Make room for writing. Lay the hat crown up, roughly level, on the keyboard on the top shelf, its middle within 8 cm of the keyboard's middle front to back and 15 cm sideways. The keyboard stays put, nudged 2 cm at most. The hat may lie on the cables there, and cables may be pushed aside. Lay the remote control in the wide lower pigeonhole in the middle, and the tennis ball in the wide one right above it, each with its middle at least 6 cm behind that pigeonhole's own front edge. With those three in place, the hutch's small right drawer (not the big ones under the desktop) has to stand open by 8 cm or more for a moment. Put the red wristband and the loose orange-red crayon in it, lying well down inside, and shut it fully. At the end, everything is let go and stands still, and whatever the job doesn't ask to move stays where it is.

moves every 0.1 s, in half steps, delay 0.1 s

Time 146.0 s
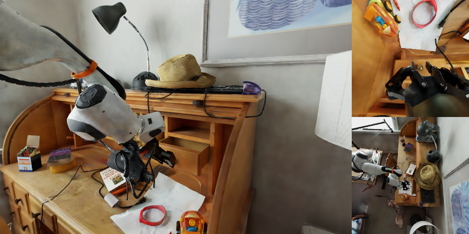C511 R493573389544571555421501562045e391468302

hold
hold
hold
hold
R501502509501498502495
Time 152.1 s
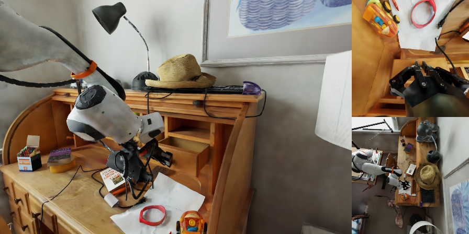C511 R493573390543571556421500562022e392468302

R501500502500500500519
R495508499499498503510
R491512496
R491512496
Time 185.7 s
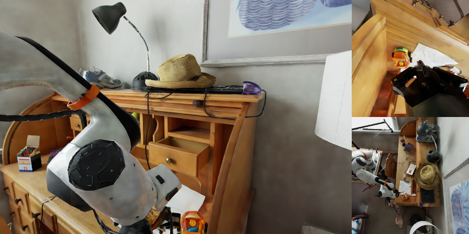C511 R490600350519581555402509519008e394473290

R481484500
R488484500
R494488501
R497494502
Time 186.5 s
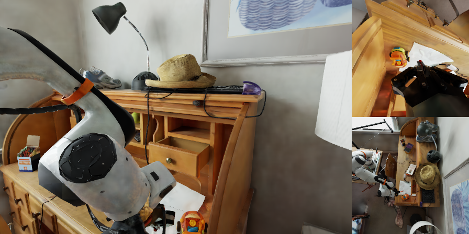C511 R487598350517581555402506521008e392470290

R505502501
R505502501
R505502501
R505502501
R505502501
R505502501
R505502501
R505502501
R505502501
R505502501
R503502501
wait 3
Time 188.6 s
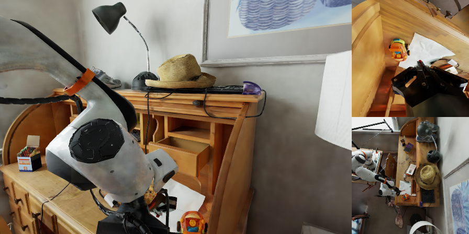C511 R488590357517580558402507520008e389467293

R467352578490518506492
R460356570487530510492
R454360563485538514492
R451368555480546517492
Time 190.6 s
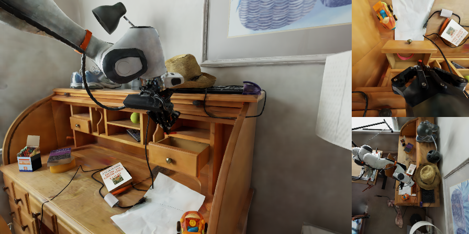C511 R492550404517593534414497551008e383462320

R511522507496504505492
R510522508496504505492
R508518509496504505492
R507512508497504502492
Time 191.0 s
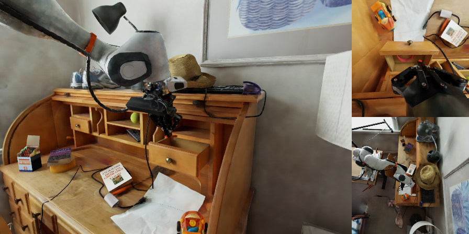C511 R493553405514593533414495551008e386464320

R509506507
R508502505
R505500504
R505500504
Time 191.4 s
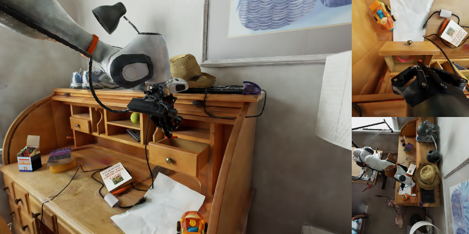C511 R493554405513593533415494552008e387465321

R504502502
R502502503
hold
hold
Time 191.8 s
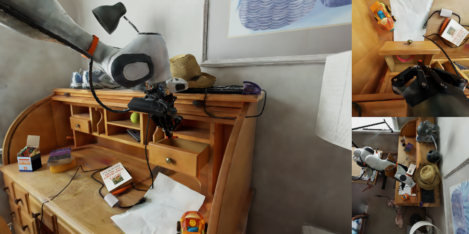C511 R494554406514594532415495553008e387465322

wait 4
R500512500
R501524502
R502538503
R503544505
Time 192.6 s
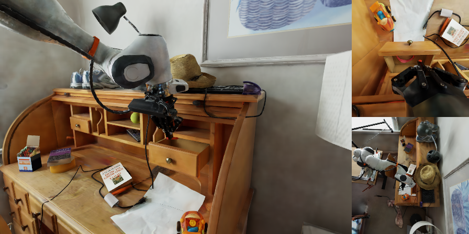C511 R494556405514594531415494553008e388466322

R509548511504498500492
R512546516508498498492
R516544519510498497492
R517540520510496494492
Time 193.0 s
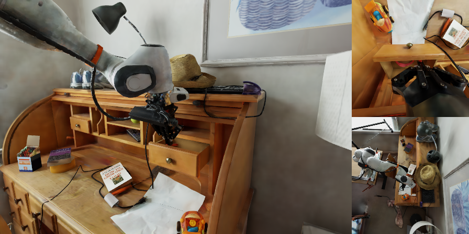C511 R494563406512594532416493553008e390469322

R514528520509496495492
R511522519509494495492
R510518517509494495492
R510516517510494494492
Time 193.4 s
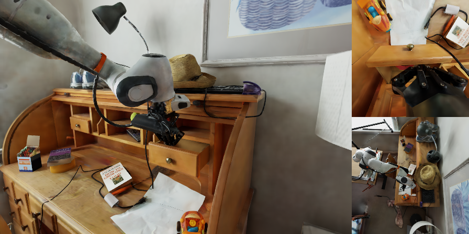C511 R495568407512594533416492553008e392471323

R509510515509494495492
R506510515510494497492
R506510515510494497492
R508512516511494496492
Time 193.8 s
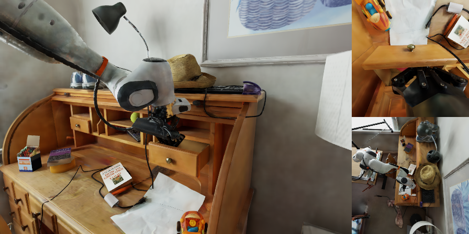C511 R495571408512593534415492552008e394473323

R509512515511494496492
R508508514511494496492
R506502510510496497492
R505496509510496497492
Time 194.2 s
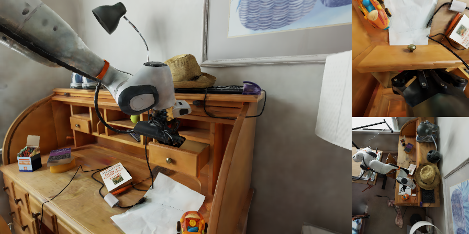C511 R496573409512593535415492551008e395474323

R504496507510496497492
R504496507510496497514
R504496507510496497512
R502498503506498499511
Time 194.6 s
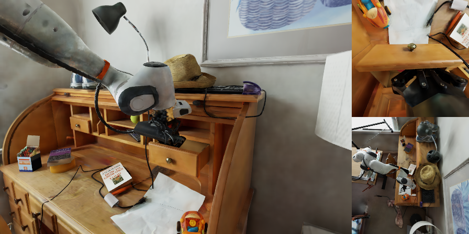C511 R496572410513592537414492551012e395474323

hold
hold
R496500500
R496500500
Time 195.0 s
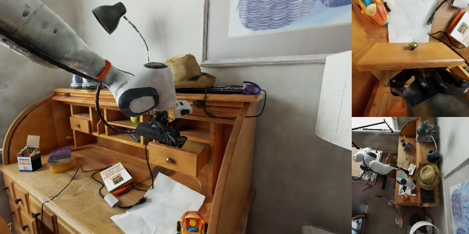C511 R497572410513591539414491550019e395475322

R495500499
R495500499
R496500498
hold
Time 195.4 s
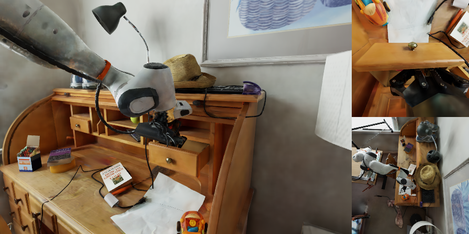C511 R497573410513591539414491550019e395475322

R499496498
R499496498
R499496498
R499496498
R499496498
R499496498
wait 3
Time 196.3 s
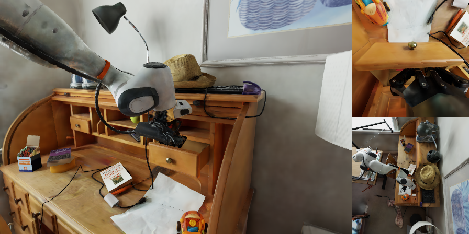C511 R497572410513591539414491550019e395475322

R496502498
hold
hold
hold
hold
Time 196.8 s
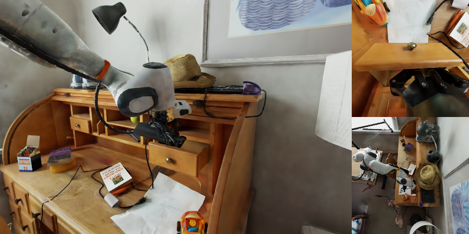C511 R496572410513591539414491550019e394474322

hold
R499474494503502493500
R496446489504504488500
R492422484506506483500
R484406481507506480500
R466418462511508479492
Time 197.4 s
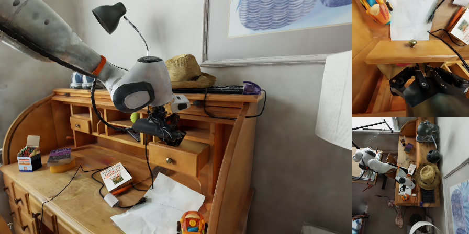C511 R497565409519589541415495552019e391470321

R449436446517510478492
R444460438516508481494
R436488424515508482490
R432504422516508481490
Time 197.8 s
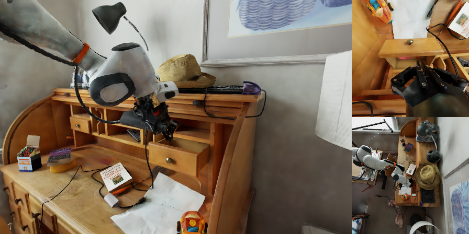C511 R493555403530583547418497557011e382460315

R432512424516508481490
R446536441511506484500
R466550462504502488500
R485552486501498490500
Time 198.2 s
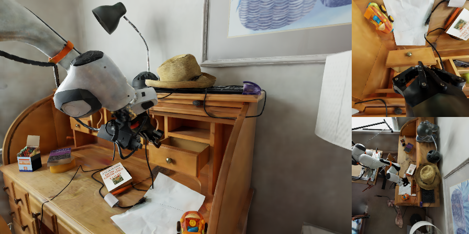C511 R484559392538577551422498562001e377456307

R500544507505496492500
R508532516506496494499
R519520524508496493499
R525510530506496494499
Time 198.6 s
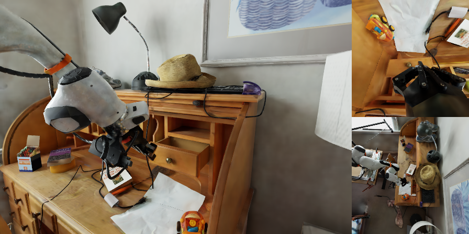C511 R480568389540577550422499563001e380458305

R527504533506496494499
R530500538506496494499
R534498541505496492499
R536498541505496492499
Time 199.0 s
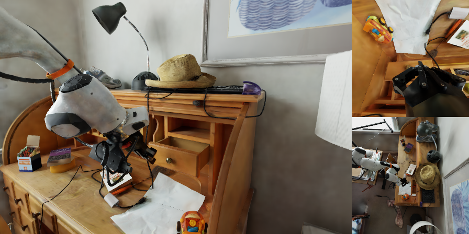C511 R480571389540577551422499563001e383460304

R535498539505496492499
R535496535506496494499
R532492530504496495499
R533490527504496495499
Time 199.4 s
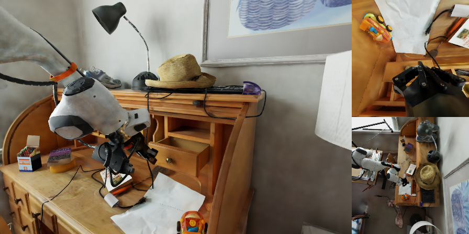C511 R481573391540576551422499563001e384461306

R530488526503496493499
R528488527504496495499
R523490523504496495499
R516496516
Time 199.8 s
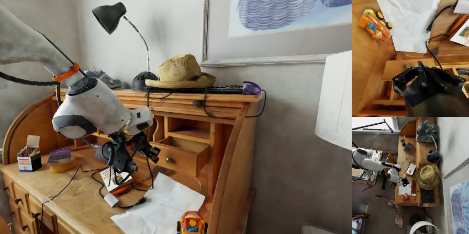C511 R483572393541575552422499562001e385462306

R511500507
R504502502
hold
hold
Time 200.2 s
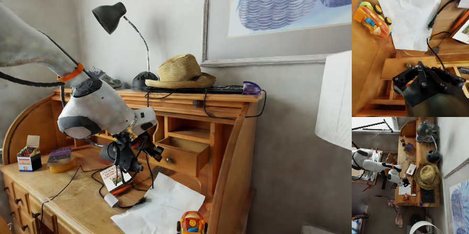C511 R485572395540574553421499561001e387463306

R496496498
R496496498
R496498498
R496498498
R496498498
R496498498
R496498498
R496498498
R496498498
R496498498
R496498498
R495498499
R495500499
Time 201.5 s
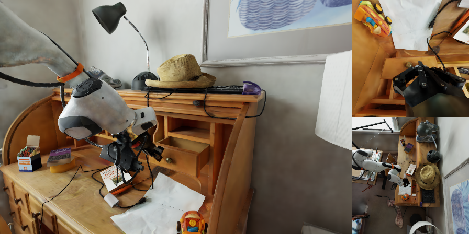C511 R485571395541574553421500561001e387463306

R496500498
hold
hold
hold
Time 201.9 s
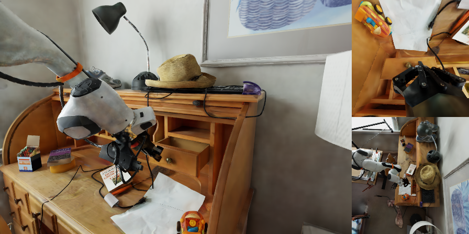C511 R485571395541574553421500561001e387463306

hold
R511500514
R521500532
R533500550
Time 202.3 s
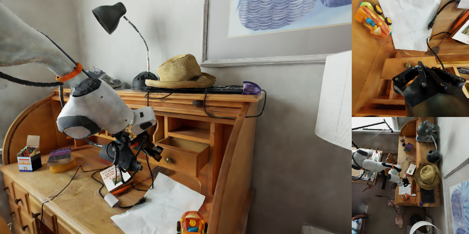C511 R485571395541574553421500561001e387463307

R544498567
R550498575
R554500582
R555502581
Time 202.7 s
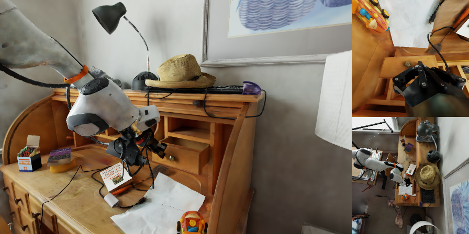C511 R488571402542574552422501562001e387464314

R553508578
R548514565
R543520556
R540522548
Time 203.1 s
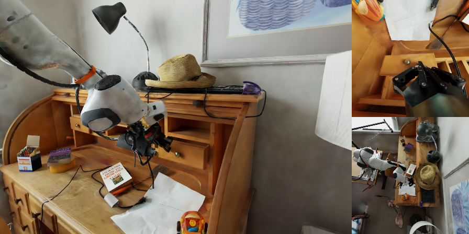C511 R494569411542574552422501562001e388467321

R537522546
R533522539
R530524535
R527524533
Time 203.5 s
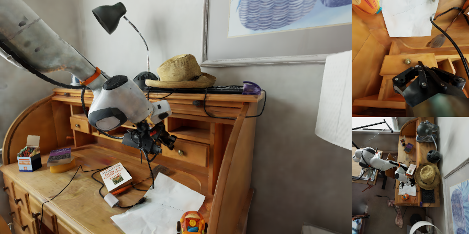C511 R496569415542574552422501562001e390469325

R525524530
R525524530
R525524530
R524524528
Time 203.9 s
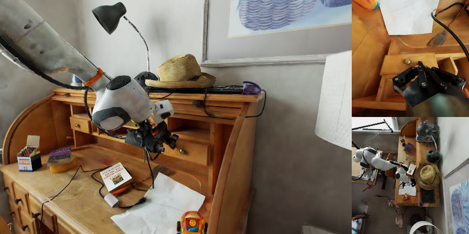C511 R498568416542574552422500563001e390470326

R519524524
R517526520
R515526517
R514526515
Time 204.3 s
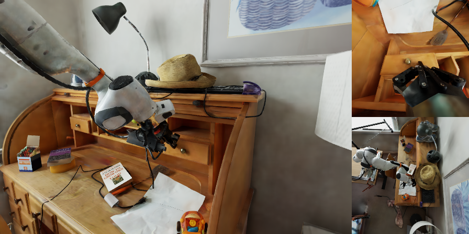C511 R499568418543574553422500563001e391471327

R513526513
R511522514
R509516511
R505508509
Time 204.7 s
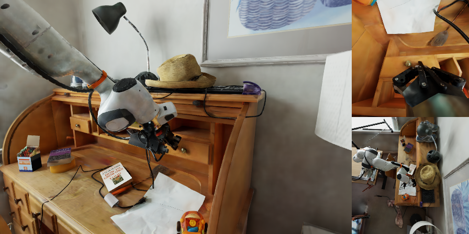C511 R500572419541575552421500562001e392473328

R503500510
R500500500500500500499
R500500500
hold
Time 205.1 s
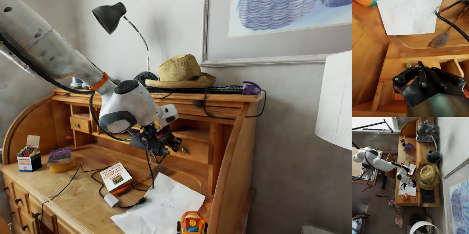C511 R500573418540575552421499562001e393474328

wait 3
R498496501
R486488480
R473482458
R458470434500498500514
R444462410497496499512
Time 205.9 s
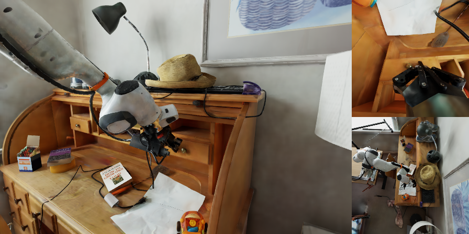C511 R500572418540575553421499562002e393473327

R444466415496496500509
R438466411493494500519
R431468416491492501518
R425466414492490502538
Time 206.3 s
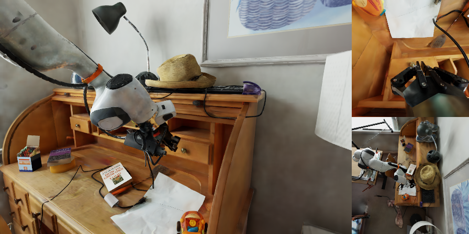C511 R497567409540574554421498561018e389467319

R424464408490488503532
R433474423490490503523
R437478426489490502534
R437482433489492502525
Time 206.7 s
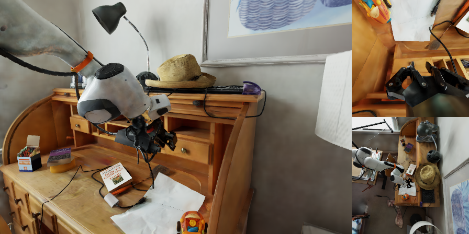C511 R492562400537576554419498558053e384462313

R437484437492492502517
R446490444492492502508
R449490446491494501519
R454492451491494501519
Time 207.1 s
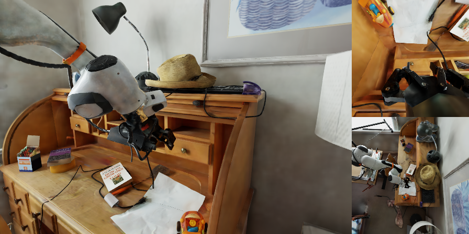C511 R489560396535576554417498556071e381458311

R453494453491494501517
R454494455494494501508
R457494456494494501500
R457496456494496501500
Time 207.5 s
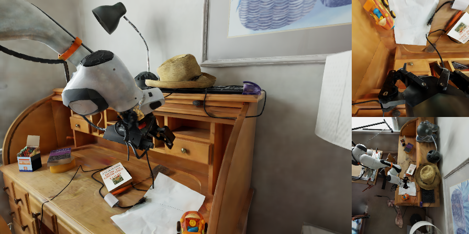C511 R487558394534577554416498555089e378456309

R459496455493496500500
R460498461493496500500
R463500466493496500500
R465502469493496500500
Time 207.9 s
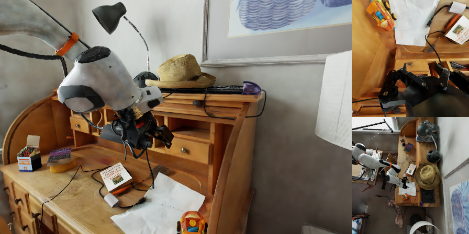C511 R486557391533577554416498554089e376455309

R466504471493498500500
R467506473493498500500
R469506472494498501500
R471504475
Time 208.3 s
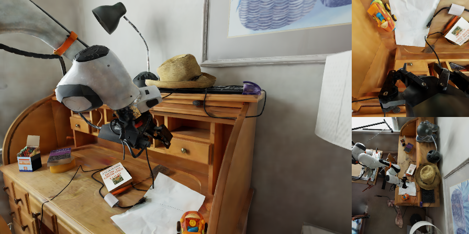C511 R484557390533578554415499553089e374454309

R480502482
R488500491
R495500499
hold
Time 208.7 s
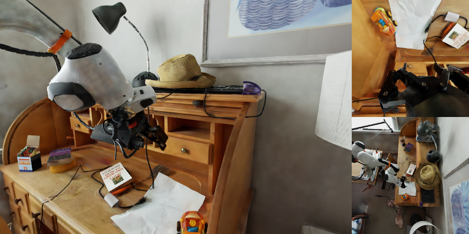C511 R481557387532579552415500553089e371452309

R505500504
R507500503
R507500503
R507500503
R507500503
R507500503
R507500503
R505500504
R505500504
R505500504
R505500504
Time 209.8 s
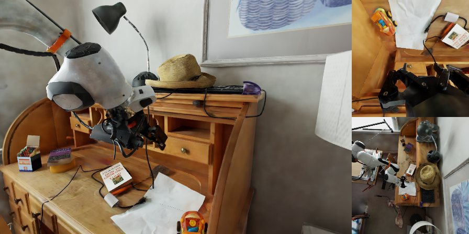C511 R481557387532579552415500553089e371452309

hold
hold
hold
hold
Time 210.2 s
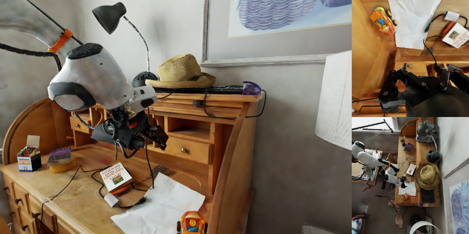C511 R482557388532579553415499553089e372453309

hold
hold
hold
hold
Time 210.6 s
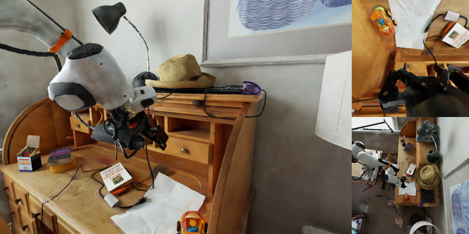C511 R482557388532579553415499553089e372453309

hold
hold
hold
hold
